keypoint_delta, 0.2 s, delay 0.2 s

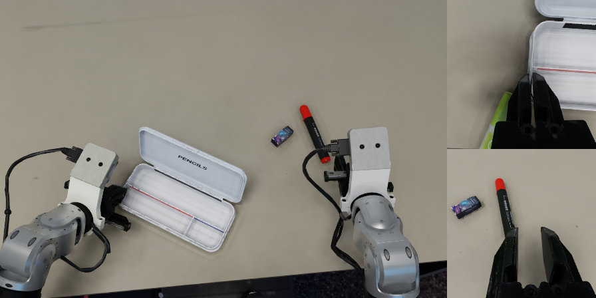R 206 581 274, 1 47 88, 99 -10 4, 22. L -181 643 233, 26 73 64, 93 -1 -37, 3. Camera 665, 0 90 44, 100 0 0

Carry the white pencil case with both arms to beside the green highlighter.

R446481480483522482474526488 L500500500496500502504500499
